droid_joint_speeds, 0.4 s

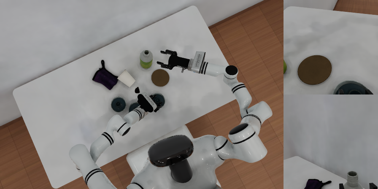R joints 6 99 -94 -63 127 51 -100, 446 -195 215, 69 68 -24, 70 -71 0, 51. L joints -49 -104 156 78 -59 -23 9, 285 -92 80, 14 -65 -74, -98 -22 0, 42. Camera 180 49 1402, 13 -6 -99, -46 -89 0

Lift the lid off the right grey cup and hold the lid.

[0.00, 0.00, 0.00, 0.00, 0.00, 0.00, 0.00, 0.19, 0.01, 0.01, 0.01, 0.00, -0.01, 0.02, 0.01, 0.65]
